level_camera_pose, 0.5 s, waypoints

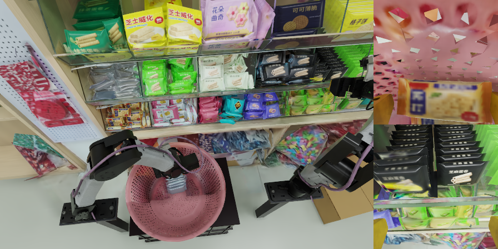R 551 544 519, -7 55 83, 100 1 8, 94. L -105 908 370, -22 85 48, 92 1 40, 87. Camera 846, -2 84 54, 100 2 0
R638636380493555583600501508094 L474727343478585548592501540087

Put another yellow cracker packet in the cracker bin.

L474728343479585549592500539075
